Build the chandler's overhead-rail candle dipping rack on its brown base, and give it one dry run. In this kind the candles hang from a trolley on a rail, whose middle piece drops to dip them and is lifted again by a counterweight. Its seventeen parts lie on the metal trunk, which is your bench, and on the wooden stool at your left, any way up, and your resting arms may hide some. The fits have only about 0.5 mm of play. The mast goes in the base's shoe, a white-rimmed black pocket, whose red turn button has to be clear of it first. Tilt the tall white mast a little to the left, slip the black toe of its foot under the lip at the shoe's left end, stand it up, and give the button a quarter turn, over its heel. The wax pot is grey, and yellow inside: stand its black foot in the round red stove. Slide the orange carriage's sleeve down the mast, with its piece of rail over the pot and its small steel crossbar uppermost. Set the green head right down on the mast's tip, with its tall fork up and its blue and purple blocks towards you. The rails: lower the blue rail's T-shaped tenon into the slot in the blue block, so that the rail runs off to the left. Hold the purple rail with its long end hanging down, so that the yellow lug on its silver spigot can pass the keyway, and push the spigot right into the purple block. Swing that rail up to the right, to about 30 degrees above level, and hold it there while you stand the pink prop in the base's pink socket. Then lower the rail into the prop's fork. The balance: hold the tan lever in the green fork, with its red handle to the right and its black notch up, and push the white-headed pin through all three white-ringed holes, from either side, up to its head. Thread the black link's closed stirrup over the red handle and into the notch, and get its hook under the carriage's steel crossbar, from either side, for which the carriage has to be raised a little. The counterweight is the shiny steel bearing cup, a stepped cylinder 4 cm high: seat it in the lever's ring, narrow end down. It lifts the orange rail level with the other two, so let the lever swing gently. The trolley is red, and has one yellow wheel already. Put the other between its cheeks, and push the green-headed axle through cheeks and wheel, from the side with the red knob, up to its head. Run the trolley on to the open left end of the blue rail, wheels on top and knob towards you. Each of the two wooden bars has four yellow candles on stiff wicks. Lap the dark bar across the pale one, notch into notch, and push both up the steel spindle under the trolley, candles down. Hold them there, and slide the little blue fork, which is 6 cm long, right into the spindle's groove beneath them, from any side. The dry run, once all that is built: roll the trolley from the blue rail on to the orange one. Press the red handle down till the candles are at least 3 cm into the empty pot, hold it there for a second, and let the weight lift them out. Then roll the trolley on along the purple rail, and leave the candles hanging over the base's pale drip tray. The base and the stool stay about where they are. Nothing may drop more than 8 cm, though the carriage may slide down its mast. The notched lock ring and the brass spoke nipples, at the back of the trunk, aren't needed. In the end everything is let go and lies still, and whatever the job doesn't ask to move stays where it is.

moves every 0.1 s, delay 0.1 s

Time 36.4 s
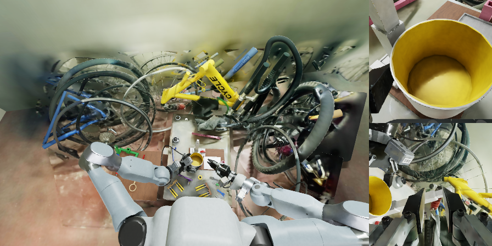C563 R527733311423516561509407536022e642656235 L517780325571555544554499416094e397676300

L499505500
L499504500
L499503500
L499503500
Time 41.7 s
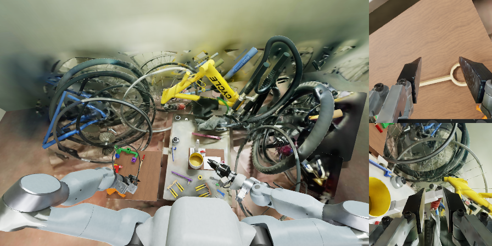C563 R527733311423516561509407536022e642656235 L422774284527596503448517416042e394615253

L473496490501508508495
L470496489502511510500
L478497492502508507500
L481497492502507506500
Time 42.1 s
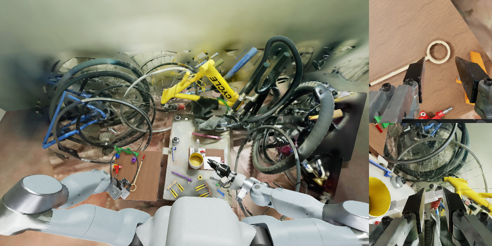C563 R527733311423516561509407536022e642656235 L410773279515599501435511425035e398611251

L479497492502508508500
L481497492502507507500
L491498495501504504500e502497494
L492498497501503503500
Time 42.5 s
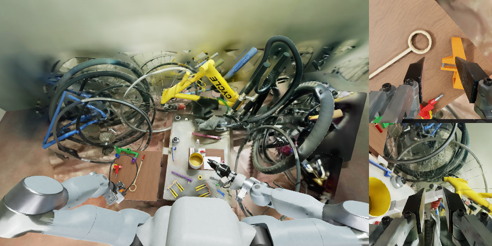C563 R527733311423516561509407536022e642656235 L402772275506600502427505432035e400609250

L491498498502505503500
L491498497501504503500
L493498497501503503500
L494499498501503503500
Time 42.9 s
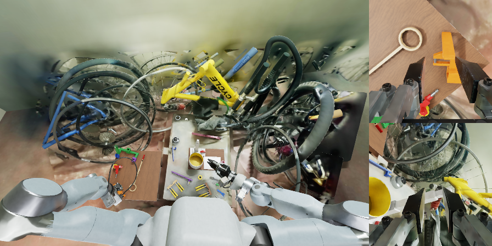C563 R527733311423516561509407536022e642656235 L397771274500600503422502437035e401608249

L495499497501502502500
L494498498501503503500
L494498498501503503500
L498499499
